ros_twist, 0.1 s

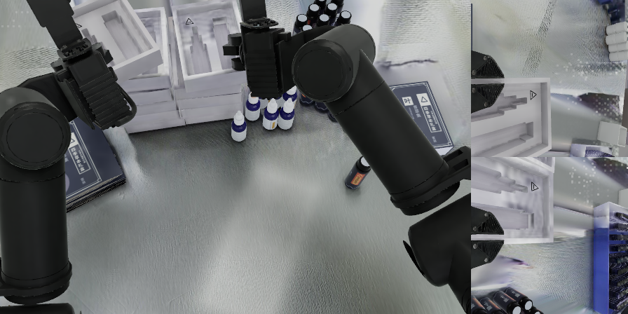R 694 -28 226, 74 8 -67, 11 -99 0, 8. L 639 265 273, 72 36 -60, 44 -90 0, 9. Camera 159 33 842, 43 -3 -90, -8 -100 0

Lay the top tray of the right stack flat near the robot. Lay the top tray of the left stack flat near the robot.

right_twist: {linear: {x: 0.007, y: -0.013, z: -0.006}, angular: {x: -0.06, y: -0.02, z: 0.00}}
right_gripper: {position: 0.002}
left_twist: {linear: {x: 0.002, y: 0.005, z: -0.014}, angular: {x: 0.00, y: 0.00, z: 0.00}}
left_gripper: {position: 0.003}
